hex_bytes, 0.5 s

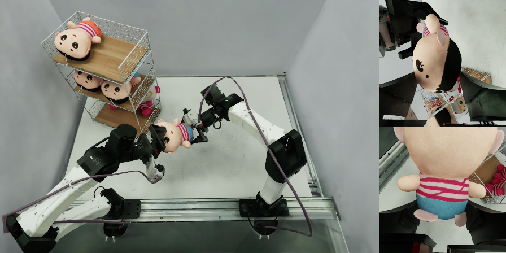R -11 764 414, -83 48 -30, -46 -25 85, 78. L -105 703 361, 73 54 42, -45 84 -30, 86. Camera 968, 0 86 51, 100 0 0

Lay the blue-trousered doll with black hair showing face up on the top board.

7FC8058008038138008FB8027FD8087F47F87F879F
